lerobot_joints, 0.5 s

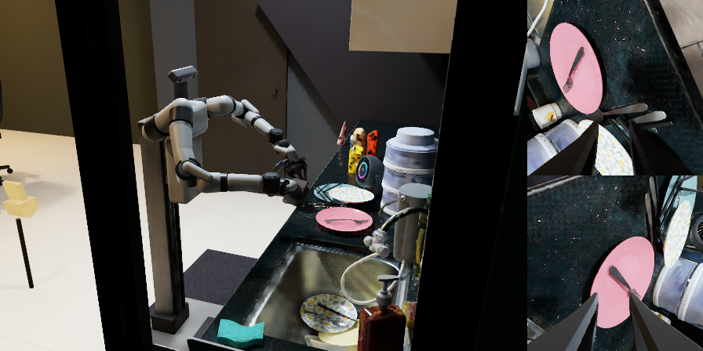R joints -31 35 -29 -88 -45 -49 -42, 565 -51 118, 23 67 -71, 23 67 71, 27. L joints -10 77 -24 -135 -30 3 -36, 503 163 117, 54 -39 -74, -61 43 -67, 28. Torso joints 677. Base. Camera 965 -1656 827, -31 89 -34, 94 33 0
{"right_j1.pos": -31.2, "right_j2.pos": 35.4, "right_j3.pos": -28.6, "right_j4.pos": -88.3, "right_j5.pos": -45.3, "right_j6.pos": -49.1, "right_j7.pos": -42.4, "right_grip.pos": 31, "left_j1.pos": -9.8, "left_j2.pos": 77.1, "left_j3.pos": -24.0, "left_j4.pos": -135.0, "left_j5.pos": -30.3, "left_j6.pos": 2.8, "left_j7.pos": -36.2, "left_grip.pos": 31, "t1.pos": 677.2, "forward.pos": 0.0, "left.pos": 0.0, "turn_left.pos": 0.0}

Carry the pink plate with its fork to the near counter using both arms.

{"right_j1.pos": -31.2, "right_j2.pos": 35.4, "right_j3.pos": -28.6, "right_j4.pos": -88.3, "right_j5.pos": -45.3, "right_j6.pos": -49.1, "right_j7.pos": -42.4, "right_grip.pos": 31, "left_j1.pos": -9.8, "left_j2.pos": 77.1, "left_j3.pos": -24.0, "left_j4.pos": -135.0, "left_j5.pos": -30.3, "left_j6.pos": 2.8, "left_j7.pos": -36.2, "left_grip.pos": 31, "t1.pos": 677.2, "forward.pos": 24.9, "left.pos": -4.4, "turn_left.pos": 0.0}
